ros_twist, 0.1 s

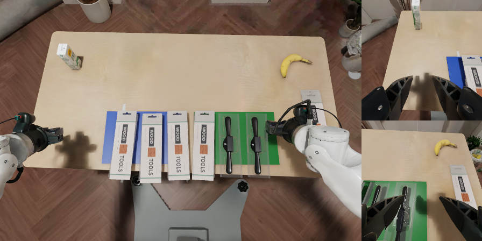R 528 -282 113, 51 3 -86, 6 -100 1, 79. L 450 470 140, 50 3 -86, 6 -100 0, 42. Camera 293 32 854, 29 3 -96, 7 -100 -1

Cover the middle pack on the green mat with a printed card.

right_twist: {linear: {x: 0.028, y: -0.105, z: -0.035}, angular: {x: 0.00, y: 0.00, z: 0.00}}
right_gripper: {position: 0.079}
left_twist: {linear: {x: 0.000, y: 0.000, z: 0.000}, angular: {x: 0.00, y: 0.00, z: 0.00}}
left_gripper: {position: 0.042}
